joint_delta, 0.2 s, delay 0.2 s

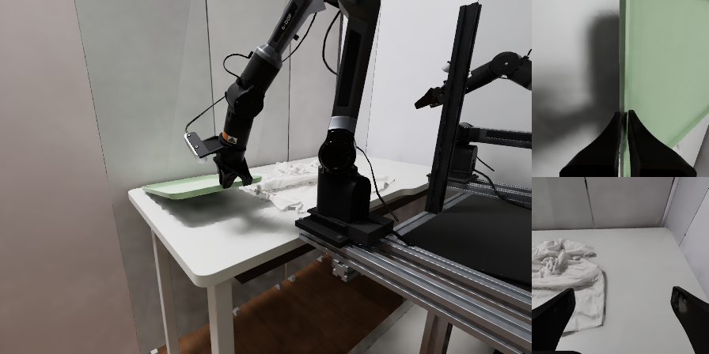R joints -3 -2 -29 -2 62 0, 109 -316 282, 87 -4 -49, -4 -100 1, 100. L joints 34 86 -28 -52 21 -9, 258 405 93, 45 -3 -89, 89 0 46, 6. Camera -294 701 279, 76 -59 -27, -61 -79 0

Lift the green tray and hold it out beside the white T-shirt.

L686334598425659744494
